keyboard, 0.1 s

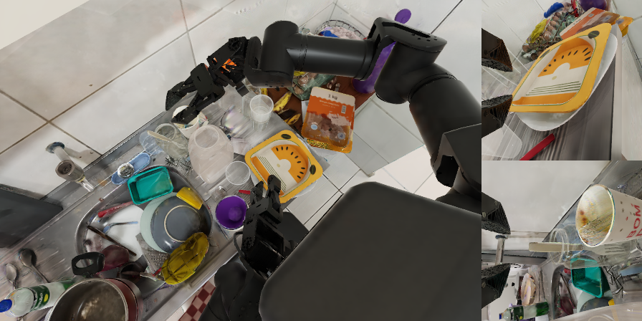R -194 584 332, -80 49 -36, 42 1 -91, 39. L 75 706 180, 11 59 80, -70 62 -35, 32. Camera 925, 0 95 32, 100 0 0

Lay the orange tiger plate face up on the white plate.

L> r5 s1 e1
